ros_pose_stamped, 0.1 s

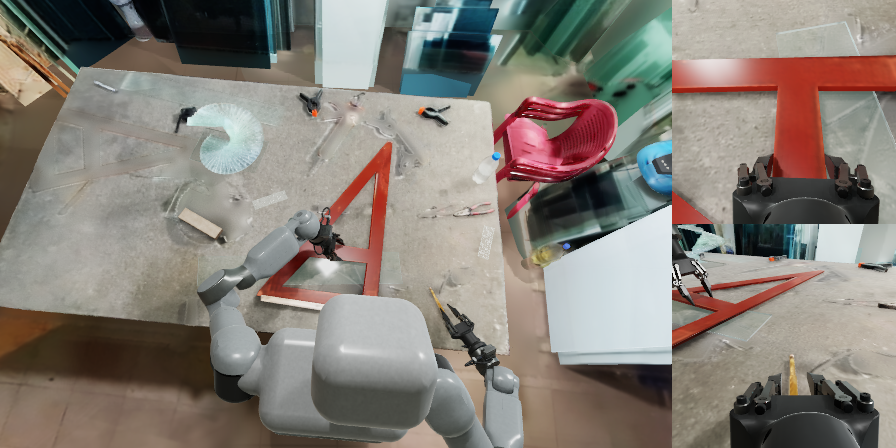R 253 -399 49, 78 44 -44, 49 -87 0, 33. L 448 2 18, -2 -51 -86, -100 5 0, 65. Camera 21 17 1404, 37 1 -93, 8 -100 2
right_pose: {position: {x: 0.2526, y: -0.3991, z: 0.0488}, orientation: {x: -0.821, y: -0.216, z: -0.511, w: 0.133}}
right_gripper: {position: 0.0331}
left_pose: {position: {x: 0.4476, y: 0.0021, z: 0.0179}, orientation: {x: 0.664, y: -0.700, z: 0.182, w: 0.189}}
left_gripper: {position: 0.0646}

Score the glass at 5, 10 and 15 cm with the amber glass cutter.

right_pose: {position: {x: 0.2679, y: -0.3906, z: 0.0382}, orientation: {x: -0.792, y: -0.208, z: -0.556, w: 0.145}}
right_gripper: {position: 0.0335}
left_pose: {position: {x: 0.4537, y: 0.0015, z: 0.0209}, orientation: {x: 0.667, y: -0.698, z: 0.183, w: 0.188}}
left_gripper: {position: 0.0236}
